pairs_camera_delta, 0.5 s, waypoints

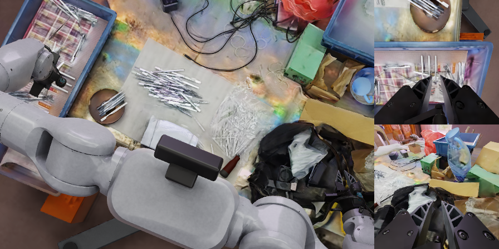R 452 143 1463, 0 -69 73, 100 -1 -1, 15. L -427 -137 1564, -5 13 99, -44 89 -14, 16. Camera 1641, 0 -16 -99

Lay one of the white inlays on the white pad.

R: position x=-4 y=-5 z=+4 rotation rx=+0.2 ry=-0.3 rz=+1.0 grip=+1 | L: position x=+3 y=+0 z=-9 rotation rx=+0.1 ry=+0.1 rz=+0.0 grip=-1
